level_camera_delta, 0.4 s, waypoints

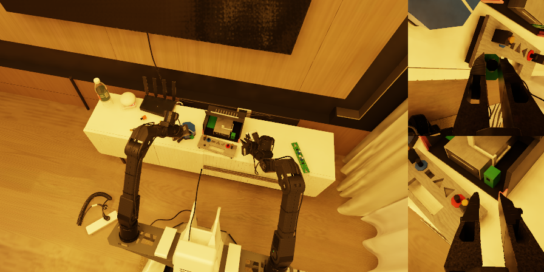R 213 1179 662, -39 48 78, 91 9 40, 15. L -72 1217 726, 60 72 34, 75 -66 7, 9. Camera 1320, 1 86 51, 100 -1 0

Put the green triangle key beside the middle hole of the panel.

R545541525522470504499 L571494490536543515491
